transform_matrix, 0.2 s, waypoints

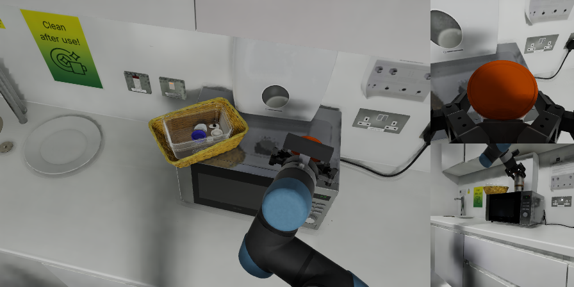R 648 -97 358, 80 -17 -57, -21 -98 0, 85. Camera 135 1 1025, 60 14 -79, 22 -97 0
matrix: 0.556 -0.207 0.805 0.648 -0.118 -0.978 -0.170 -0.097 0.823 0.000 -0.568 0.358; gripper: 0.085

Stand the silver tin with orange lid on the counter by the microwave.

matrix: 0.557 -0.207 0.804 0.648 -0.117 -0.978 -0.170 -0.097 0.822 0.000 -0.570 0.358; gripper: 0.045
